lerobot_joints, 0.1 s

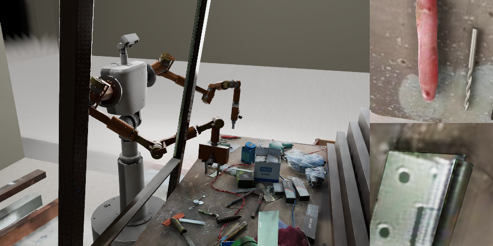R joints 150 -102 -93 -55 -2 115 120, 532 -145 17, 0 -19 -98, -100 9 -1, 57. L joints 36 64 -52 -86 -63 108 -62, 528 389 99, -6 -1 -100, 18 -98 0, 60. Camera 934 -1678 875, -32 88 -34, 94 34 0
{"right_j1.pos": 150.2, "right_j2.pos": -102.5, "right_j3.pos": -93.5, "right_j4.pos": -54.8, "right_j5.pos": -1.6, "right_j6.pos": 115.3, "right_j7.pos": 119.9, "right_grip.pos": 68, "left_j1.pos": 35.8, "left_j2.pos": 64.0, "left_j3.pos": -52.1, "left_j4.pos": -85.5, "left_j5.pos": -63.1, "left_j6.pos": 108.2, "left_j7.pos": -62.2, "left_grip.pos": 71}

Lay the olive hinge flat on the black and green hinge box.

{"right_j1.pos": 151.5, "right_j2.pos": -103.1, "right_j3.pos": -91.5, "right_j4.pos": -51.7, "right_j5.pos": -2.6, "right_j6.pos": 114.7, "right_j7.pos": 126.6, "right_grip.pos": 68, "left_j1.pos": 35.8, "left_j2.pos": 64.0, "left_j3.pos": -52.1, "left_j4.pos": -85.5, "left_j5.pos": -63.1, "left_j6.pos": 108.2, "left_j7.pos": -62.2, "left_grip.pos": 72}
